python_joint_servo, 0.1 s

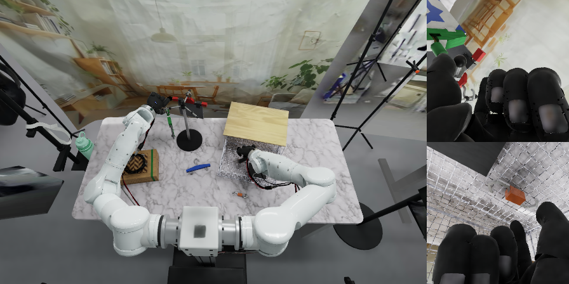R joints -15 -37 -26 -91 -1 17 -3, 489 -188 82, -10 55 -83, -98 7 16, 29, tips 0 -125 193, 17 -152 190, 11 -119 113, 15 -111 103, 21 -115 96. L joints 42 -45 -55 -90 68 -17 -25, 646 240 364, 43 0 -90, 88 -24 42, 49, tips -41 127 203, -31 178 203, -11 118 119, -7 115 105, 2 117 92. Camera -141 -50 1289, 52 2 -85, 2 -100 -1
right.servo_j([-0.254, -0.649, -0.454, -1.592, -0.012, 0.296, -0.048])
right.gripper.move(0.029)
right.move_thumb(0.000, -0.125, 0.193)
right.move_index(0.017, -0.152, 0.190)
right.move_middle(0.011, -0.119, 0.113)
right.move_ring(0.015, -0.111, 0.103)
right.move_little(0.021, -0.115, 0.096)
left.servo_j([0.738, -0.791, -0.968, -1.570, 1.182, -0.300, -0.440])
left.gripper.move(0.049)
left.move_thumb(-0.041, 0.127, 0.203)
left.move_index(-0.031, 0.178, 0.203)
left.move_middle(-0.011, 0.118, 0.119)
left.move_ring(-0.007, 0.115, 0.105)
left.move_little(0.002, 0.117, 0.092)

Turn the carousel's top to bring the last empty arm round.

right.gripper.move(0.028)
right.move_thumb(0.000, -0.124, 0.193)
left.servo_j([0.693, -0.823, -0.954, -1.481, 1.202, -0.328, -0.407])
left.gripper.move(0.050)
left.move_thumb(-0.040, 0.127, 0.203)
